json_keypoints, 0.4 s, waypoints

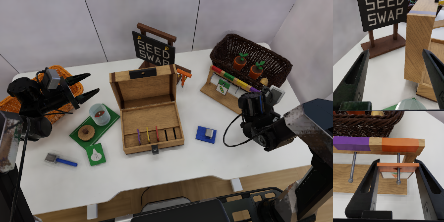R 336 -400 110, 59 -64 -49, -73 -68 2, 46. L 483 180 190, 39 -92 -6, -92 -39 0, 70. Camera 45 7 757, 46 -9 -89, -18 -98 0
{"right": {"points": [265.3, -323.3, 169.2, 359.7, -378.0, 109.3, 311.9, -422.8, 110.8]}, "left": {"points": [436.5, 290.4, 197.1, 441.9, 162.5, 190.2, 525.1, 198.0, 190.1]}}

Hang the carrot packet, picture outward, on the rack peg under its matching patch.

{"right": {"points": [266.5, -325.3, 169.1, 345.7, -394.3, 109.8, 327.7, -411.0, 110.3]}, "left": {"points": [436.5, 290.5, 197.1, 441.7, 162.5, 190.2, 525.3, 198.1, 190.1]}}
